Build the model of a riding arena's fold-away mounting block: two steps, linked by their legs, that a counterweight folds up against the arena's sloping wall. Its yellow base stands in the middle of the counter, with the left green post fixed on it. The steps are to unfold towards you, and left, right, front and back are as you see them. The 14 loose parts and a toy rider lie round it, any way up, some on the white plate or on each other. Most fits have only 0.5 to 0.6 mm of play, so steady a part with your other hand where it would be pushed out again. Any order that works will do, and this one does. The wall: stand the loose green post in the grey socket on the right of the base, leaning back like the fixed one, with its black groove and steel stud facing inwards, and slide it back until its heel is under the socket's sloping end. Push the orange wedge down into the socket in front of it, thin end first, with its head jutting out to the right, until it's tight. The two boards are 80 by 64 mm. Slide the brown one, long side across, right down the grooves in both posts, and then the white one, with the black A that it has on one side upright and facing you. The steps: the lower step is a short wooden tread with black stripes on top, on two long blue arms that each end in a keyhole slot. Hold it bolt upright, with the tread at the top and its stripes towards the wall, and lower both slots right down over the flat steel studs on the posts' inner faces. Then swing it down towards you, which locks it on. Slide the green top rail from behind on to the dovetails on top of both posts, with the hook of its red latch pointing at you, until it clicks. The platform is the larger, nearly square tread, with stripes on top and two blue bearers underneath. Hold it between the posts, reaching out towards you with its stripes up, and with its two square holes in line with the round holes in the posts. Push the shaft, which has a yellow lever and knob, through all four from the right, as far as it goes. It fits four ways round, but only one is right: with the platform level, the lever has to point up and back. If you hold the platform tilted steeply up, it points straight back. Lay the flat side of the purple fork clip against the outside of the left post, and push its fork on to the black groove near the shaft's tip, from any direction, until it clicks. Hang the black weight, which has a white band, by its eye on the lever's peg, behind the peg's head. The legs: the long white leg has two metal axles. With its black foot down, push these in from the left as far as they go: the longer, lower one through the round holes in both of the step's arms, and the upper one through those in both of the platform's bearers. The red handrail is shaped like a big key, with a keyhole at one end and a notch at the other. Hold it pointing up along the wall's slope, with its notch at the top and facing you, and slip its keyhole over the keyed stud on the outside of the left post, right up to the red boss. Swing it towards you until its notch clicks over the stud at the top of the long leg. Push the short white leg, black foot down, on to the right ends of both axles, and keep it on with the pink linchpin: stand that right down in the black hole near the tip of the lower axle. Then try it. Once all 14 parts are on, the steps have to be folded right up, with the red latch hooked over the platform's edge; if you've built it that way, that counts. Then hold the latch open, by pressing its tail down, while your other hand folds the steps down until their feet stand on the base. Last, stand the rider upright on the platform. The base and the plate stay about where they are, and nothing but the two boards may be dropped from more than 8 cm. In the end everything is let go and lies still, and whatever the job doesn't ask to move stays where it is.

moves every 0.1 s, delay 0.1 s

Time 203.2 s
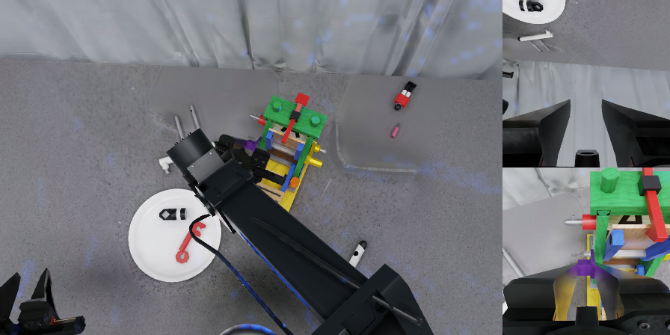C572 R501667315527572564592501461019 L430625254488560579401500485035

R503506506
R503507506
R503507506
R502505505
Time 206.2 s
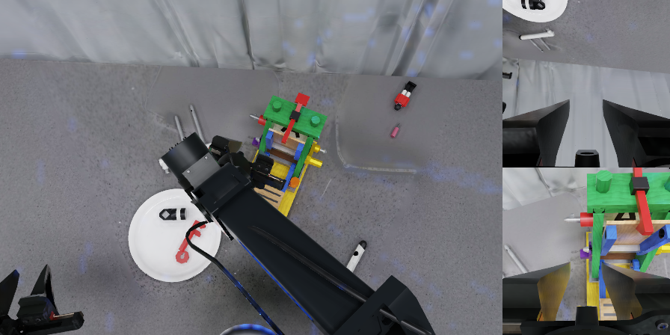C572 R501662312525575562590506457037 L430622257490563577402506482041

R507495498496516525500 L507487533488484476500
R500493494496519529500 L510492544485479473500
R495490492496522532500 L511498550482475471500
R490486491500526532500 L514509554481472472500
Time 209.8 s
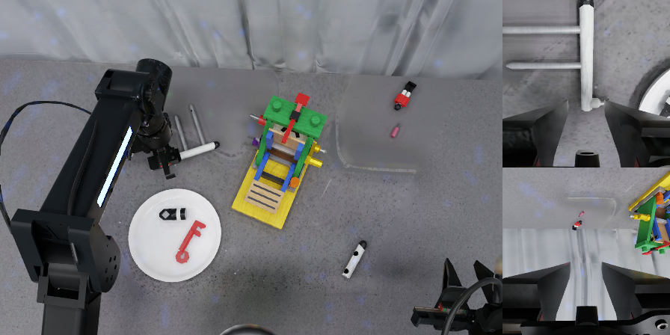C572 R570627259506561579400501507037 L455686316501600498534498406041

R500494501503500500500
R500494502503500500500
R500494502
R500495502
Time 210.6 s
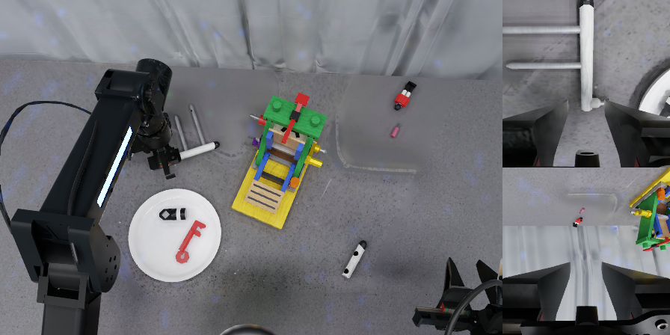C572 R570626259506559581400501507037 L455686316501600498534498406041

hold
hold
L500506500
L500510500
L500511501
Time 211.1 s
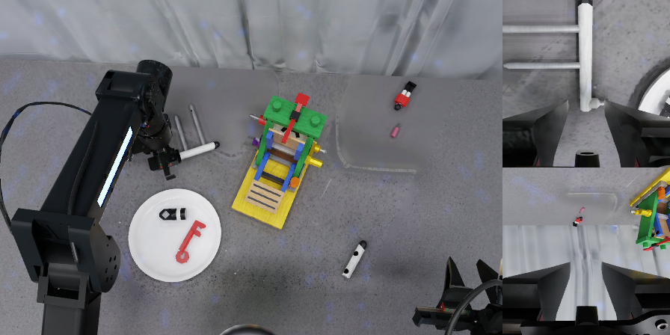C572 R570625259506559581400501507037 L455687315500600497534497406041

L501511502
L501509502
L500509502
L500509501
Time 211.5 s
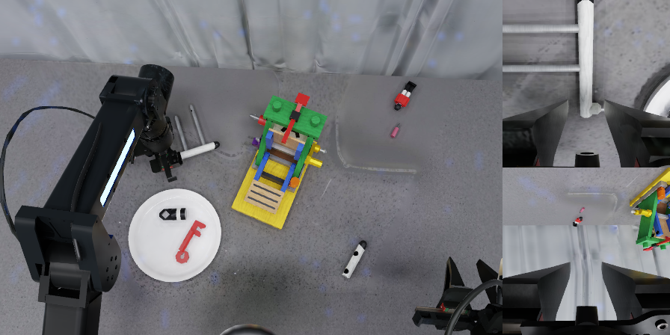C572 R570626259506559581400501507037 L455690315501600498534498406041

L500510501
L500508501
L500505501
L500503501
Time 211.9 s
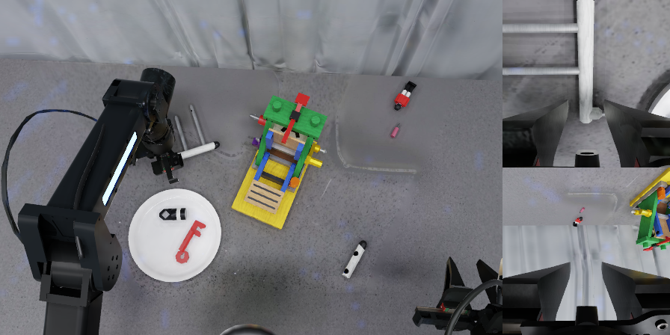C572 R570626259506559581400501507037 L455692315501600498534498406041

L500502501
hold
hold
hold
hold
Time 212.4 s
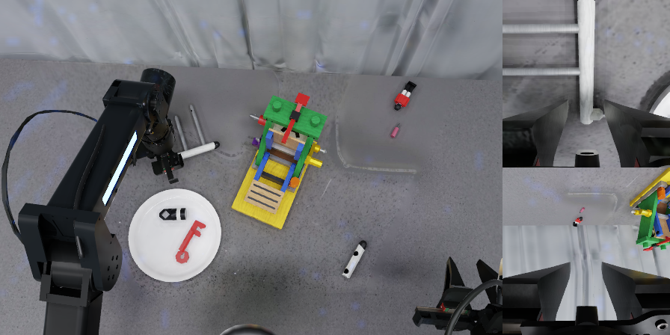C572 R570626259506559581400501507037 L455692316501600498534498406041

L500501500500500500460
L500500500500500500460
L501500500500500500473
L500500500500500500487
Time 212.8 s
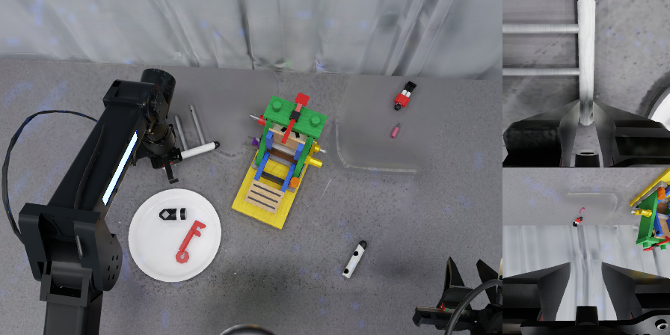C572 R570626259506559581400501507037 L455693316501600498534498406015

L500500500500500500487
L500500500500500500487
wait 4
L500487500
L501474500
L504464506505508498490
L506459513511516497490
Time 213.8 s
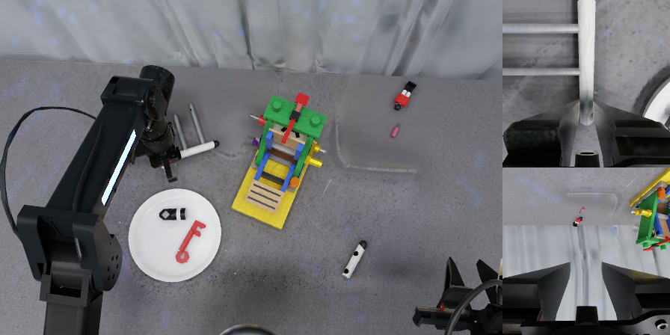C572 R570626259506559581400501507037 L455687315501600498532498405015

L510458521518525496490
L514461525522531496490
L515465526525535498490
L515466525526536500490
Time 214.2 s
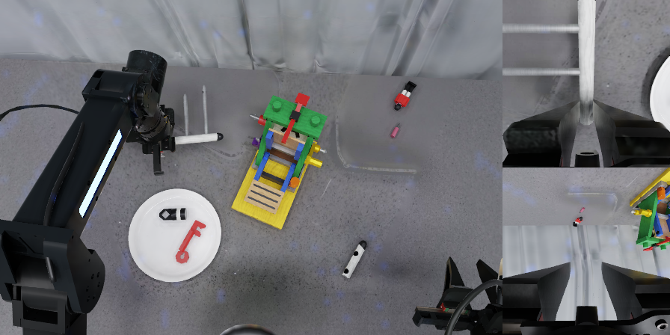C572 R570626259506559581400501507037 L459674323508597522494523403015

L515468523527535502490
L515470522528535504490
L514472520529534507490
L514474519529534508490
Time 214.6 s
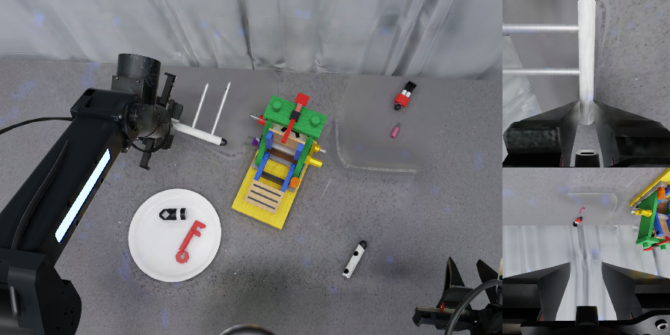C572 R570626259506559581400501507037 L463668327515590542459544420015

L514476516530533510490
L514477514531532512490
L512479511532531514490
L512479509532530515490
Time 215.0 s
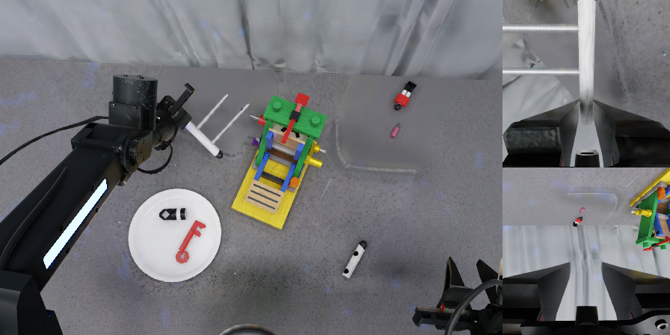C572 R570626259506559581400501507037 L466665329522577560427554458015

L512481505532529517490
L512483502533528519490
L512485498533526520490
L512486494533525521490
